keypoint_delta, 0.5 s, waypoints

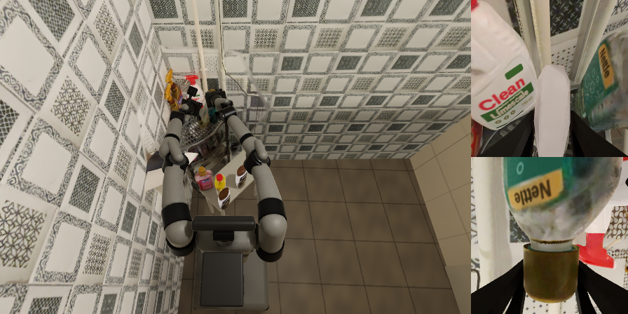R -124 955 888, -30 35 89, -95 2 -33, 39. L -202 1028 872, 37 55 75, 90 -1 -43, 30. Camera 1229, 0 88 47, 100 0 0

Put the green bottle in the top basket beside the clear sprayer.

R495523497457501486532499511 L500500500473501513527500487
